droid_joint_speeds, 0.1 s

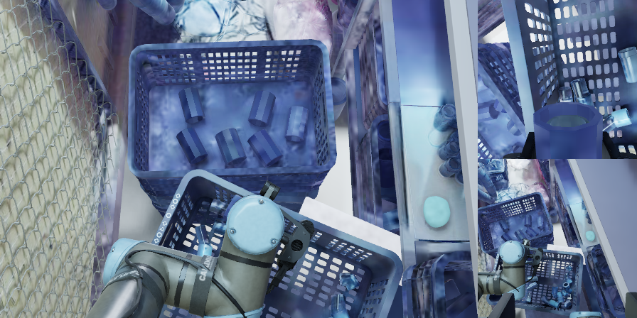R joints -4 -74 -33 -162 64 86, 262 -102 827, 46 -2 -89, -1 -100 2, 88. L joints -89 -102 -134 -23 92 107, 456 63 127, 16 2 -99, -95 27 -15, 52. Camera 278 42 1205, 25 7 -97, 26 -97 0

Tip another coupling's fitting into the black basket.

[0.00, 0.00, 0.00, 0.00, 0.00, 0.00, 0.00, -0.35, -0.70, -0.31, 1.06, 0.35, -0.30, 0.87]
